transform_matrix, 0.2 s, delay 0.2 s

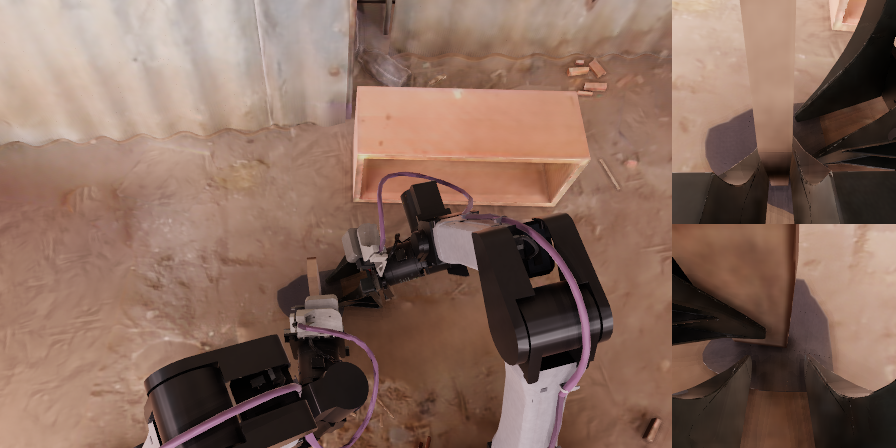R 286 0 20, -21 94 -28, 98 21 0, 39. L 262 26 37, 99 6 -13, 7 -100 4, 13. Camera -1 6 864, 43 -1 -90, 0 -100 1
right matrix: -0.058 0.977 -0.206 0.286 0.273 0.214 0.938 0.000 0.960 -0.002 -0.279 0.020; gripper: 0.039
left matrix: 0.132 0.066 0.989 0.262 0.046 -0.997 0.060 0.026 0.990 0.038 -0.134 0.037; gripper: 0.013

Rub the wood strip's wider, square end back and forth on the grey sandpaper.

right matrix: -0.035 0.980 -0.198 0.281 0.384 0.196 0.902 -0.014 0.923 -0.045 -0.383 -0.006
left matrix: 0.137 0.089 0.987 0.288 0.023 -0.996 0.087 0.035 0.990 0.010 -0.138 0.034; gripper: 0.000
